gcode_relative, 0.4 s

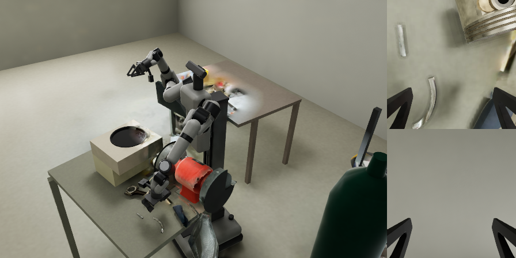R 334 -267 450, 93 7 -37, 7 93 35, 89. L 497 404 70, -3 -21 -98, -94 -32 9, 89. Base. Camera 913 1509 1316, -41 -72 -56, -87 49 0

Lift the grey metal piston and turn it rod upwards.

T1 G91 G1 X0.0 Y0.0 Z0.0 A0.0 B0.0 C0.0 S89.2
T2 G91 G1 X-4.0 Y-45.9 Z13.5 A-1.2 B2.3 C9.1 S89.7
